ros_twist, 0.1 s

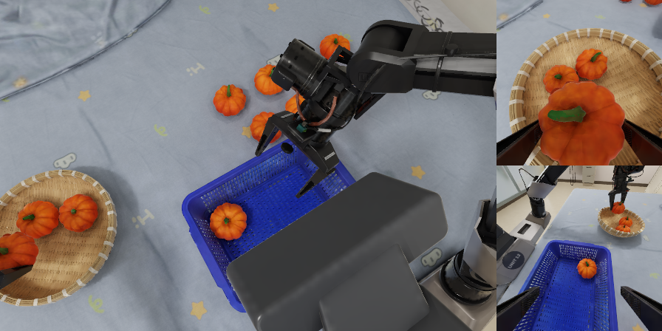R 307 -104 238, -8 56 -83, 99 15 1, 93. L 474 399 108, 20 -30 -93, -82 -57 1, 78. Camera 176 46 747, 31 -20 -93, -54 -84 0

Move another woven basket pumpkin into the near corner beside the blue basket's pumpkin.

right_twist: {linear: {x: 0.000, y: 0.000, z: 0.000}, angular: {x: 0.00, y: 0.00, z: 0.00}}
right_gripper: {position: 0.093}
left_twist: {linear: {x: -0.065, y: -0.115, z: 0.006}, angular: {x: -0.11, y: 0.08, z: -0.08}}
left_gripper: {position: 0.038}
